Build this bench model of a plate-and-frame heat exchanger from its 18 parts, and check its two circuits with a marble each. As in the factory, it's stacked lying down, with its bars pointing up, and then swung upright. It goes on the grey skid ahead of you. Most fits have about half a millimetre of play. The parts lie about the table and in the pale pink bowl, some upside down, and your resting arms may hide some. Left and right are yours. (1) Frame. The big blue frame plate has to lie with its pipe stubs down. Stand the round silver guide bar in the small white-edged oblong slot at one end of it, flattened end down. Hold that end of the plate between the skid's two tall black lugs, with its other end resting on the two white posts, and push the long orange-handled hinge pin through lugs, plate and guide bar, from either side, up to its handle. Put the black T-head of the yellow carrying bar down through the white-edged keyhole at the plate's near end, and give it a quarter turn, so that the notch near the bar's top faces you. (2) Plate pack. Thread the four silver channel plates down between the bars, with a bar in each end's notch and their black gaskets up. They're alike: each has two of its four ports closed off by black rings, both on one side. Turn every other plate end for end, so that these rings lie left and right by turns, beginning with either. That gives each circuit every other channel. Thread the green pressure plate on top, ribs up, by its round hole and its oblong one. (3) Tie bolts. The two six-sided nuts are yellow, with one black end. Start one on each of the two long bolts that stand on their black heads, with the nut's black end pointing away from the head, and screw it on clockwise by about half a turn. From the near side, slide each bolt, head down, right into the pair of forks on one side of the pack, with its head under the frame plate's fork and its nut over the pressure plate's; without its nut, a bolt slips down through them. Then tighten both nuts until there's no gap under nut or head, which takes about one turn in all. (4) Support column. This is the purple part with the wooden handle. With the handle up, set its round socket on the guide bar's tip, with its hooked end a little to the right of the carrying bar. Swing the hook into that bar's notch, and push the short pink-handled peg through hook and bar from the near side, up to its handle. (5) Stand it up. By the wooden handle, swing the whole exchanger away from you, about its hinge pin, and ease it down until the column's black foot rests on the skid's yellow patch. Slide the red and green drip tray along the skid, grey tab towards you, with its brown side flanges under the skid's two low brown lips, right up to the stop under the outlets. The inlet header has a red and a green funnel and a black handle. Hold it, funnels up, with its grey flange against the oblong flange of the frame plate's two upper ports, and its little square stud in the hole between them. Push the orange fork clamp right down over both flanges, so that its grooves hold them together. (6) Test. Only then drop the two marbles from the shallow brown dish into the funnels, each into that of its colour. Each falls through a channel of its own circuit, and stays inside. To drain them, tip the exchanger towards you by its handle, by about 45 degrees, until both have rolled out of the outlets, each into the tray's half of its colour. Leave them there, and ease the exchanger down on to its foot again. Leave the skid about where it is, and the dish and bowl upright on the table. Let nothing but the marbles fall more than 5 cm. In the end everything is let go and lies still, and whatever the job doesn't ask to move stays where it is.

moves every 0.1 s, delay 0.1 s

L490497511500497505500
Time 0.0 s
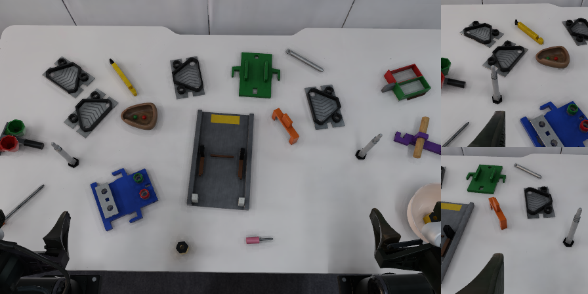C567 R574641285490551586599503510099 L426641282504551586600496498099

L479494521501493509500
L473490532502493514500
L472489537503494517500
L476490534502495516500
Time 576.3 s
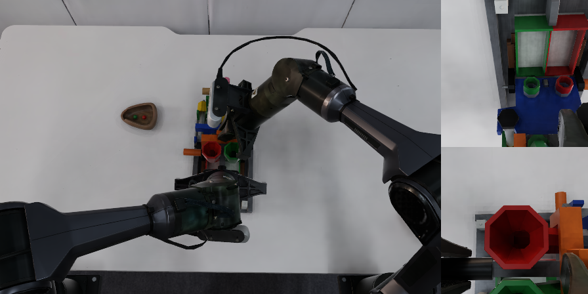C567 R500670329450586495505508600008 L502674307503590543400501505017

R500503500
R500503500
R500503500
R500503500
R500503500
R500503500
R500503500
R500503500
R500503500
R500502500500500499514 L500500500500500500518
R500501500500500500512 L500500499499500500518
R500501500500500500508 L500500499499500500515
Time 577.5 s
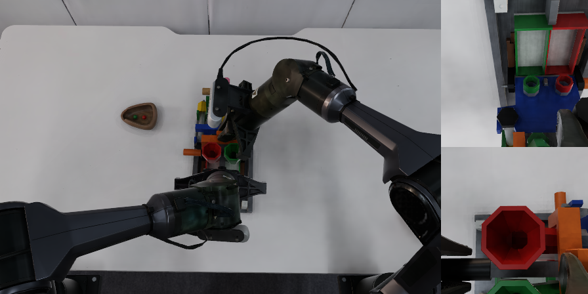C567 R501672329450587495505509599020 L501674309503589545400501504032

R499496500 L502502493
R499493500 L503503491
R499493500 L503503492
R499494500 L503503493
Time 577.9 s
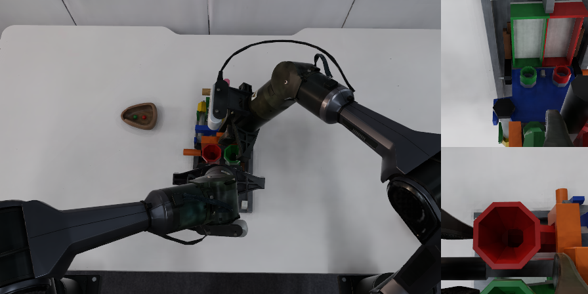C567 R501672329450587495505508600020 L501673309503590545400501505034

R499494500 L502502495
R499494500 L501501497
R499495500
R499496500
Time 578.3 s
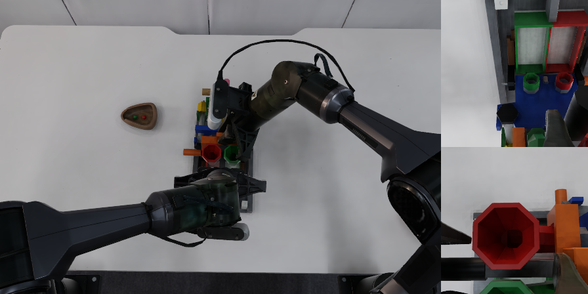C567 R501672329450587495505508600020 L502674308503590543400502505034

R500496500
R500497500
R500498500
hold
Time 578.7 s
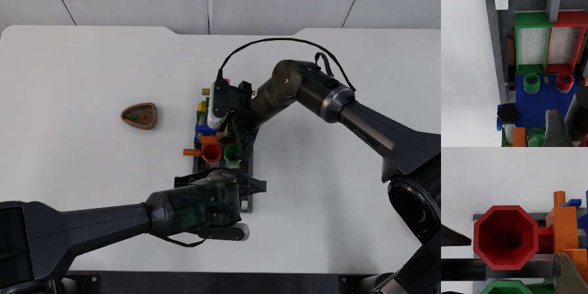C567 R500671329450586496505508600020 L502674308503590543400502505034

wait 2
R506491499
R512481499
R517473500499500500515 L500491494498501500500
R520471502499500499515 L499481488496501500500
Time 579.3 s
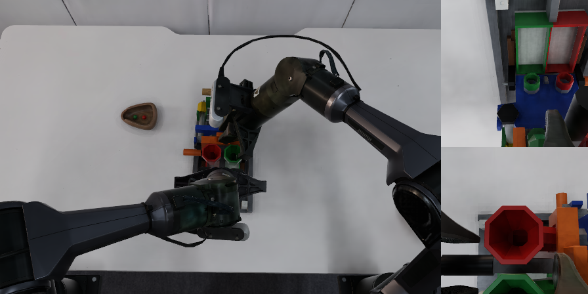C567 R502666328449586495504508600026 L502673308504590543400502505034

R522476509500500500508 L498473483495501501500
R522481515 L497469482494500501500
R521493527502500502500 L495470486494498499500
R518503535503500504500 L494473491494495498500
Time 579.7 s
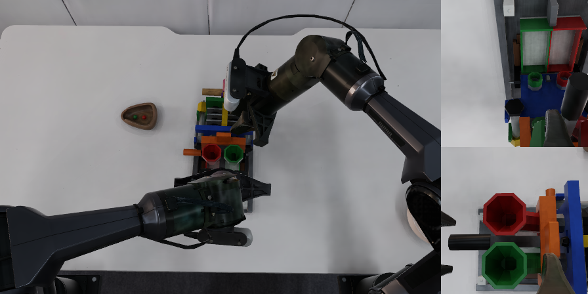C567 R509657333448585496505507600034 L503664303505593538400503506034

R516513539503500505500 L494475494494494497500
R515520539502499505500 L495480501494491495500
R515522539502499506500 L495484508494489493500
R516522539502499506500 L495487512495486492500
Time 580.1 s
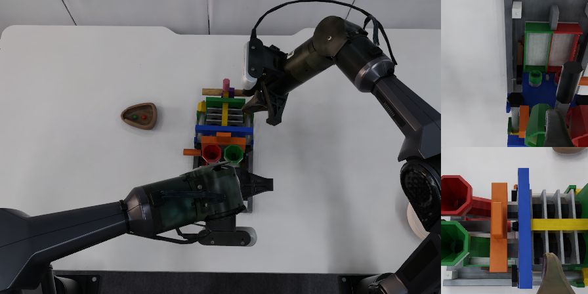C567 R514661346443582500505504600034 L503658302508594532400509498034

R511518527502499504500 L495491510497489494500
R511521526502499504500 L494493510497489495487
R511525527502499505500 L493494513496487495487
R513529533502499506500 L492494516496485494493
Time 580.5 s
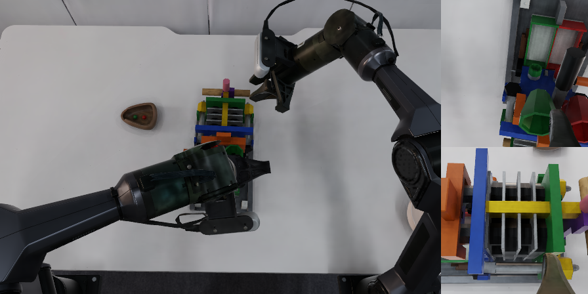C567 R517666355439579501503502600034 L502656305510595530402515487022

R511523525502500504500 L493495512497488496500
R504527522502501503500 L491497514496486496500
R498532522503501503500 L489498519495482495500
R496527518502501503500 L490500516495484496500
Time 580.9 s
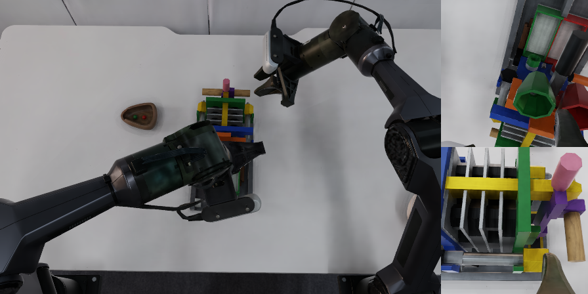C567 R519674362435576501503501600034 L500654310512595528406520473022

R491528514 L488502518495482496500
R485527509 L486505520494480496500
R488520506 L483506523493477495500
R491514504 L481507526493476495500
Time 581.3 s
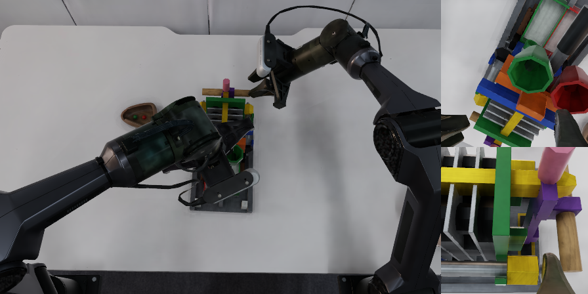C567 R516681365434575503504500600034 L496654317512596526414523454022

R497508503 L480509526492475496500
R500507503 L479510525492475496500
R500507503 L478511524492475496500
R500507503 L477511523492475496500
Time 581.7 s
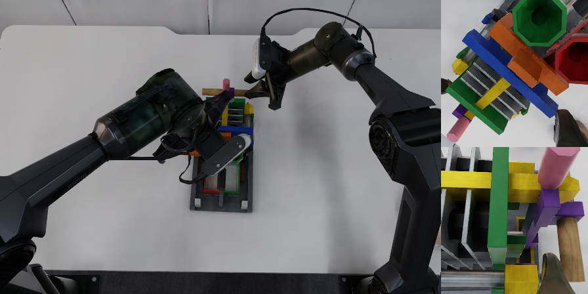C567 R515682365434575503504500600034 L490657325511597522430523432022

R500506502 L476512523492475496500
R500504502 L476513522492475497500
L475514522492475497500
L474515521492475497500
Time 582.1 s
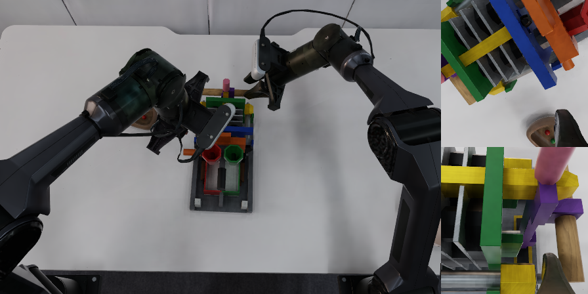C567 R515683366434575504505499600034 L483660333510598518452520415022

L474516522492475496500
L475516524493475496500
L475517525494475495500
L474517525495475495500
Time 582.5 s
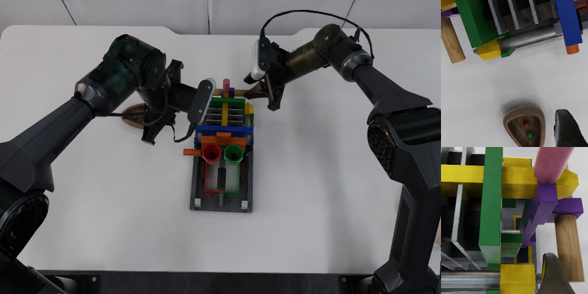C567 R515683366434575504505499600034 L474666340509599513476515404022

L473518526495474495500
L473519527496474495500
L473521527496474494500
L472522526497475494500
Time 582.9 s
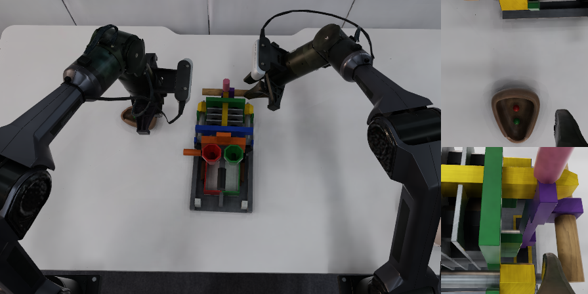C567 R515683366434575504505499600034 L465672348511599510503510401022

L471524525497475495500
L470526524497475495500
L479519517497482496500
L479521516497483496500
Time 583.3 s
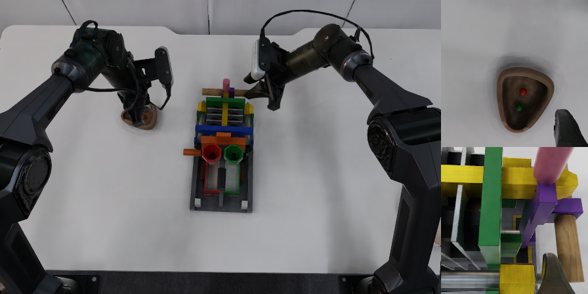C567 R515683366434575504505499600034 L456680355513599509528506404022

L478524516497482497500
L481523514498483497500
L482525513498485498500
L486524510498488498500
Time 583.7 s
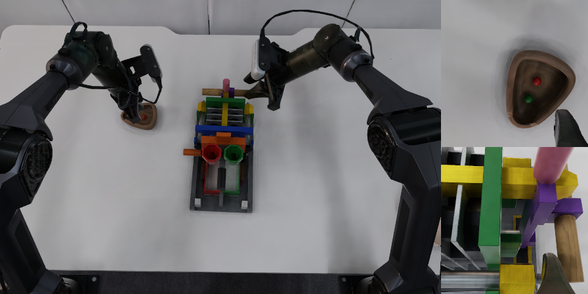C567 R515683366434575504505499600034 L450687359514599509542502409022

L489524508498490498500
L491520507499492498500
L495517505499494499500
L497515503500496499500
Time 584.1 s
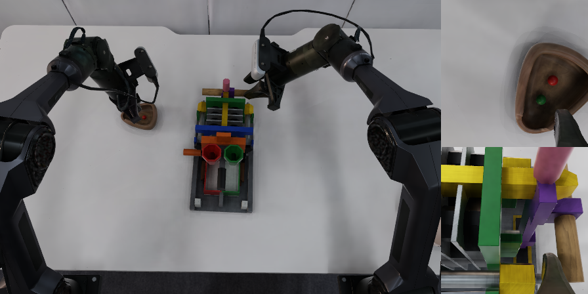C567 R515683366434575504505499600034 L448693361514599508549500413022

L499514501
L499512501
L499512499
L499513499
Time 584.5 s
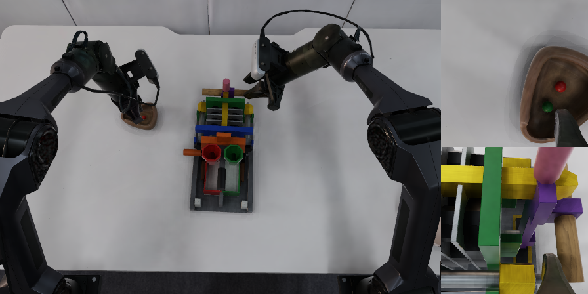C567 R515683366434575504505499600034 L448696362515598509550501413022

L500513498
L499510498
L498507498
L499505498
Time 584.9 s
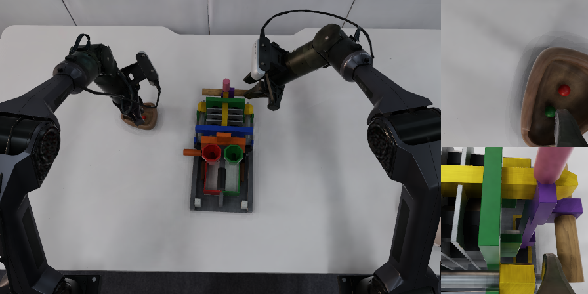C567 R515683366434575504505499600034 L448699362515598509550501414022

L499504498
L498504498
L499504498
L499503498
L499502499
hold
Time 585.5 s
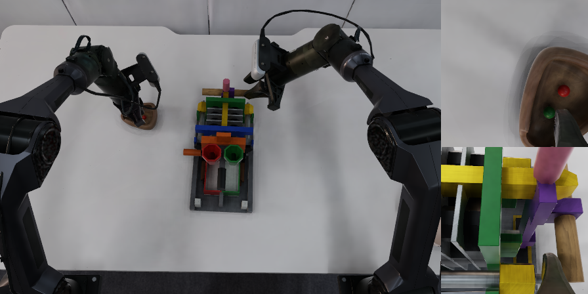C567 R515683366434575504505499600034 L448700361515598509550500414022

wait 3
L500510501
L501518501
L501517501
L501516501
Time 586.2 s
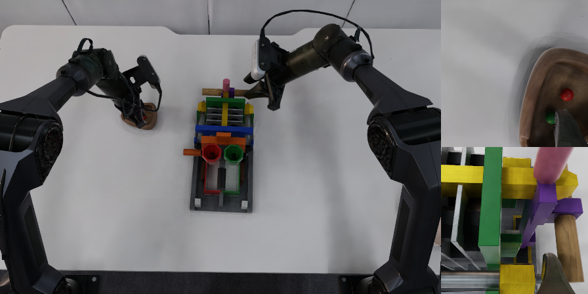C567 R515683366434575504505499600034 L448704361515599509552500414022

L501513502
L501510502
L502509502
L502508501
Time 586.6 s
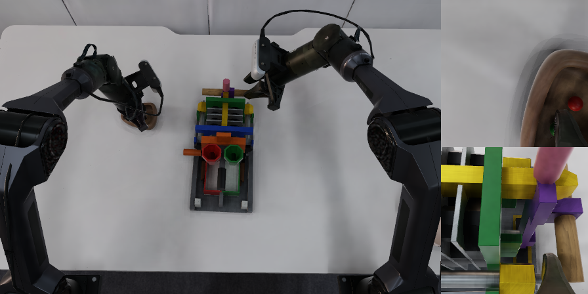C567 R515683366434575504505499600034 L449708362515599509553500415022

L502508502
L502508502
L503508501
L503508502
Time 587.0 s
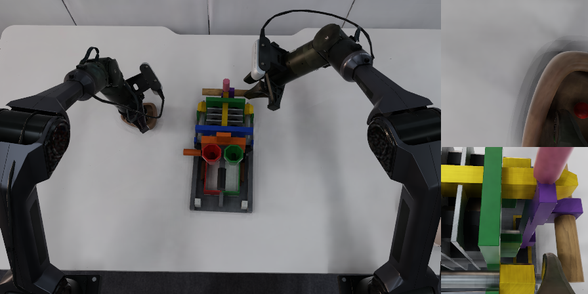C567 R515683366434575504505499600034 L449711362515599508553499415022

L503505502
L503502501
L503500501
L503499501
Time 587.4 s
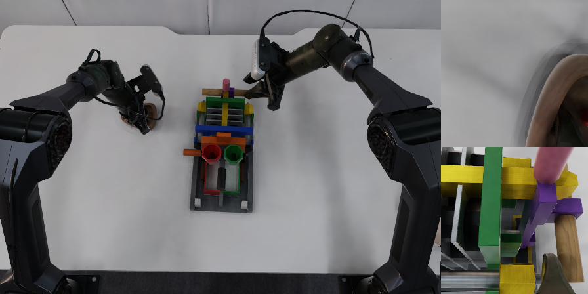C567 R515683366434575504505499600034 L449712362515599508553499415022

L503499501
L503499501
L502499501
hold
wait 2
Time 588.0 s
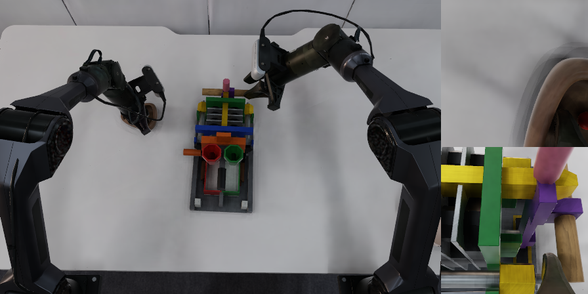C567 R515683366434575504505499600034 L449712362515599508552500414022

hold
L500499501500500500479
L500499500500500500479
L500500500499500500492
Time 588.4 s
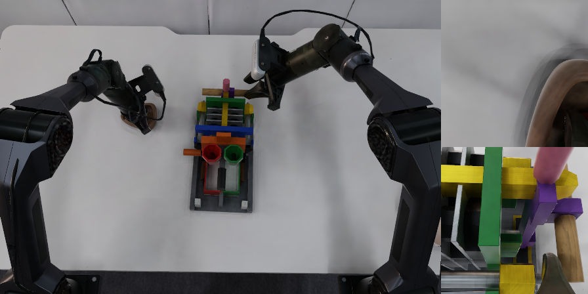C567 R515683366434575504505499600034 L449712362515598509552500414009

L500500499499500500492
L500500499499500500492
hold
hold
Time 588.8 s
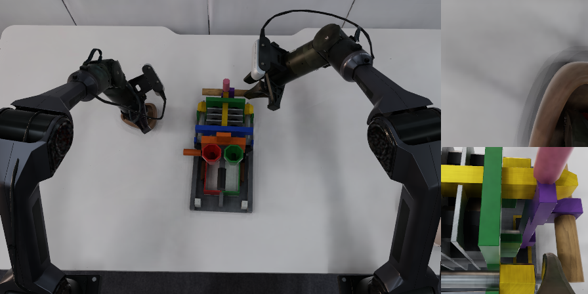C567 R515683366434575504505499600034 L449712363515598509552500414009

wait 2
L500489499
L499478499
L500467499
L500458501
L508451498502500501492
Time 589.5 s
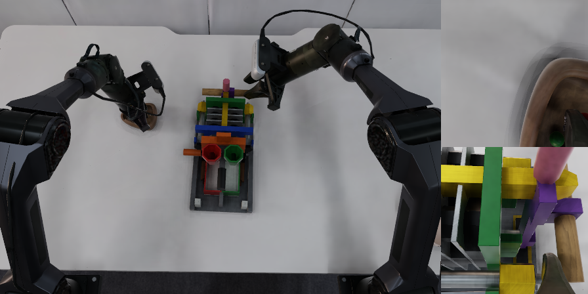C567 R515683366434575504505499600034 L450705362516598507551498414009

L516447493503500501492
L528446486503500500492
L536447481503500499492
L540451476503500499492
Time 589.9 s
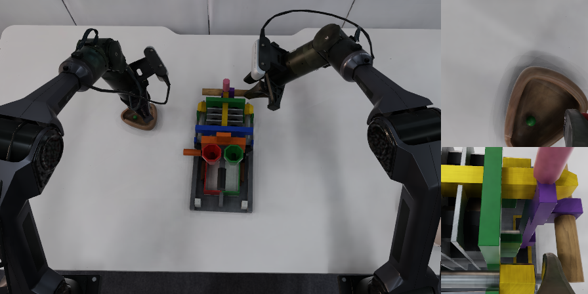C567 R515683366434575504505499600034 L458688359516598510551500414009

L541454472503500499492
L540458468503499498492
L539462464503499498492
L533468465502499498492
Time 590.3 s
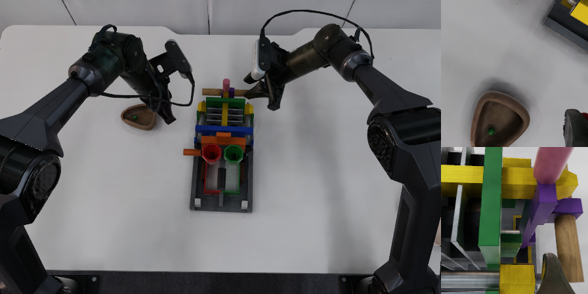C567 R515683366434575504505499600034 L473674350519597513551502414009

L528473467502499498492
L523477470
L521479469501499498492
L521480468501499497492
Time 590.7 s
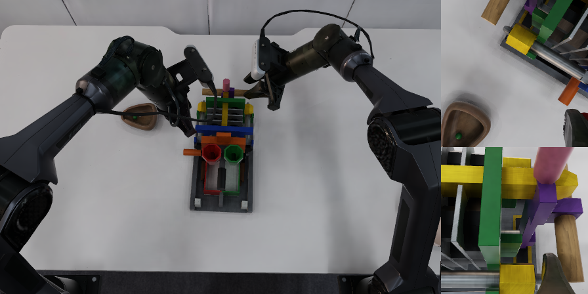C567 R515683366434575504505499600034 L483666340521597515551502414009

L520480468501499497492
L520481467501499497492
L519483466502499497492
L514487472502499497492
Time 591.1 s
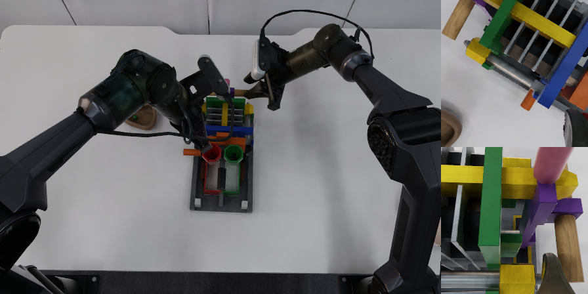C567 R515683366434575504505499600034 L491659329525596515551500414009

L511490475501499497492
L510493480502499497492
L509494483502499497492
L507501490502499497492
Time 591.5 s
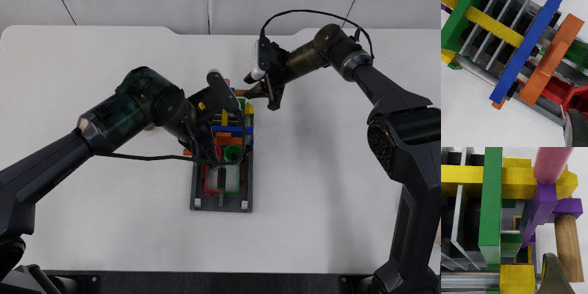C567 R515683366434575504505499600034 L495657320527595514550499414009

L504506496502499498492
L502508499
L502505500
L501504501
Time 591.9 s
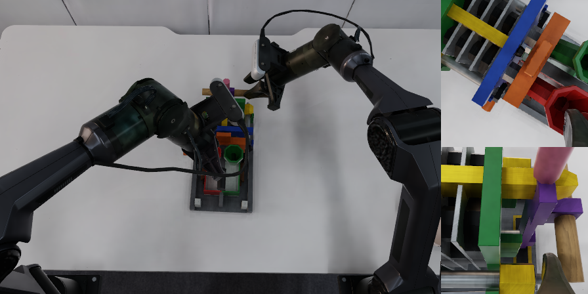C567 R515683366434575504505499600034 L496660318528595515551498414009

L501505502
L501507502
L501508502
L501507502
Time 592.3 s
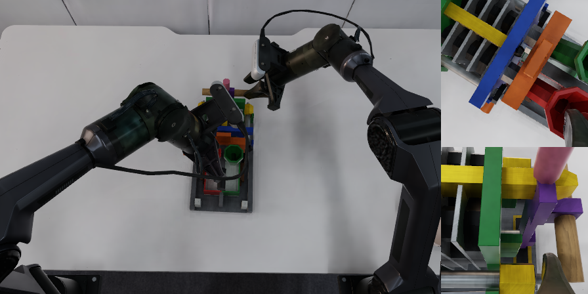C567 R515683366434575504505499600034 L496661318528595515551499414009

L501504502
L501503502
L501502502
L500502502
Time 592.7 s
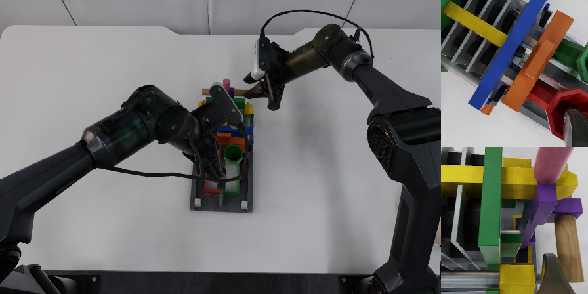C567 R515683366434575504505499600034 L496662319528595516551499414009

L500502501
L500502501
hold
hold
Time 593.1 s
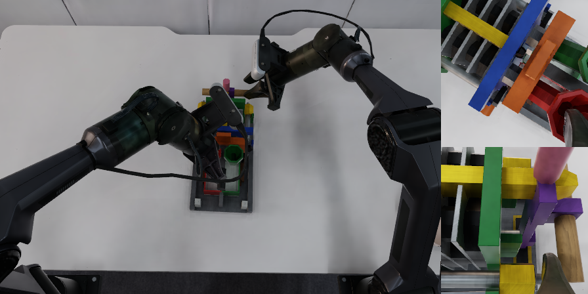C567 R515683366434575504505499600034 L496663319529594516551499414009

hold
hold
L500500500500500500514
L500500500500500500513
L500500500500500500510
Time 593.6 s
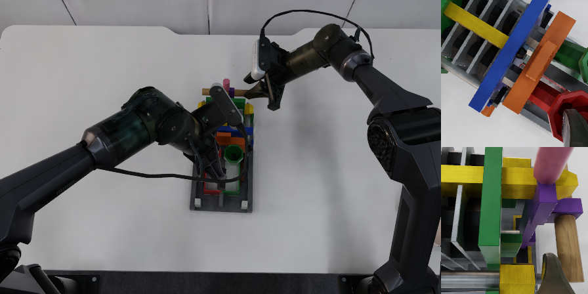C567 R515683366434575504505499600034 L496663319529594516551499414021

hold
hold
hold
hold
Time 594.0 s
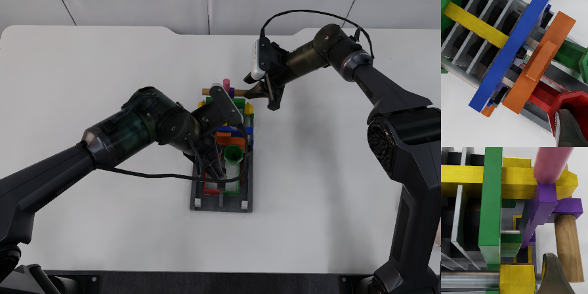C567 R515683366434575504505499600034 L496663319529594516551499414021

hold
hold
hold
hold
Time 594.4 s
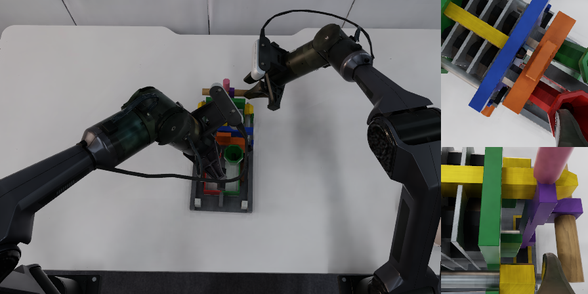C567 R515683366434575504505499600034 L496663319529594516551499414021

hold
hold
hold
hold
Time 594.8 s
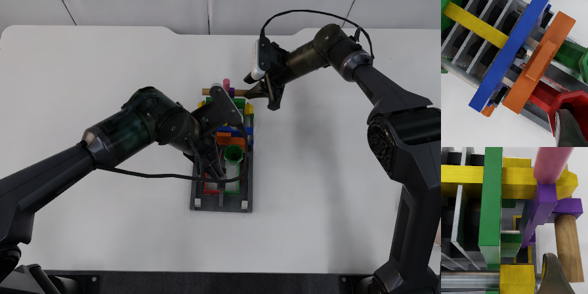C567 R515683366434575504505499600034 L496663319529594516551499414021

hold
L499488500
L498477500
L491479511499493501500
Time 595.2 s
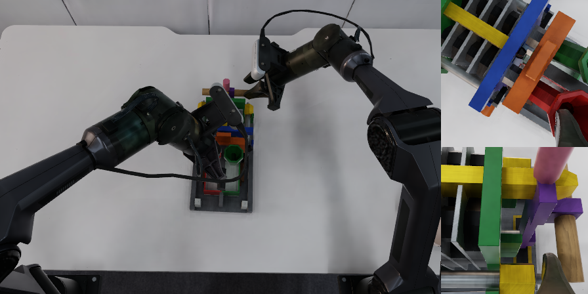C567 R515683366434575504505499600034 L496661319529594516551499414021

L484485523498486502500
L478497531497480502500
L474508536496477502500
L479510526496482502500
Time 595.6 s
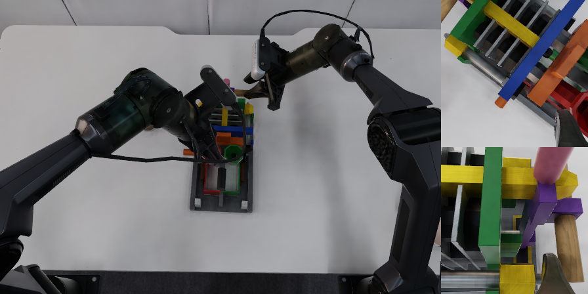C567 R515683366434575504505499600034 L491659326525595519565498424021

L479513526497482502500
L477513528497481501500
L481511524498484501500
L478512527498483501500
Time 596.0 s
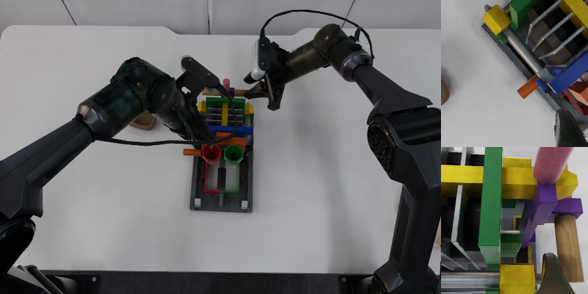C567 R515683366434575504505499600034 L484664333518597519578497438021

L476514529498481501500
L480512525499484500500
L476514526499483500500
L474515526499482500500
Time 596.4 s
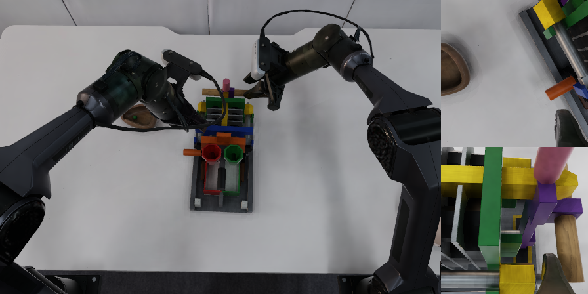C567 R515683366434575504505499600034 L478669340513597519588497452021

L476513523499483500500
L473515523499482501500
L471517524499481501500
L473515522499483500500
